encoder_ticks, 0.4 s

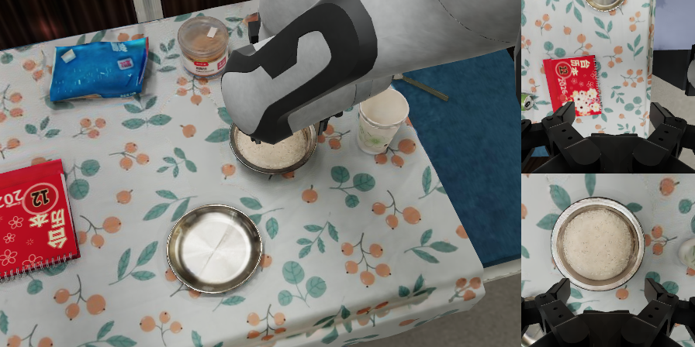R joints 14 7 -1 -144 -1 151 -27, 455 -142 97, 0 -1 -100, -8 -100 1, 85. L joints 0 -41 -1 -154 0 113 45, 327 244 309, -1 2 -100, -100 2 1, 85. Camera 6 25 814, 47 -13 -87, -25 -97 1
2208,2132,2041,411,2041,3770,1746,85,2044,1582,2039,297,2051,3330,2561,85

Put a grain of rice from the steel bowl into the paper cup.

2205,2186,2050,424,2051,3812,1689,85,2044,1582,2039,297,2051,3330,2561,85
